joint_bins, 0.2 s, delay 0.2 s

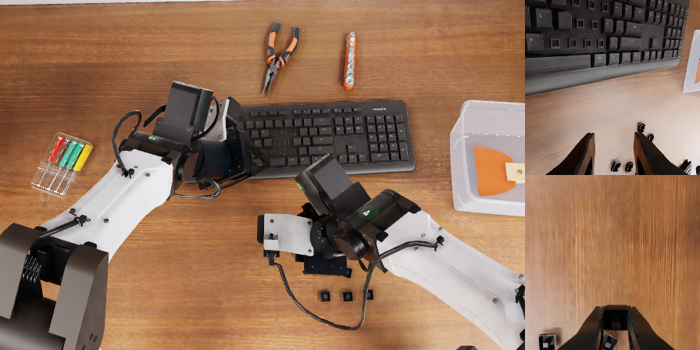R joints 37 86 49 -38 -14 -51, 217 -37 79, 7 36 -93, 100 -3 6, 16. L joints -20 100 63 -22 35 -34, 350 24 106, 18 -68 -71, 3 -72 69, 26. Camera 27 35 897, 36 -2 -93, -3 -100 1

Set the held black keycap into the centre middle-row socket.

113 121 120 139 99 122 32 135 119 100 169 153 107 73
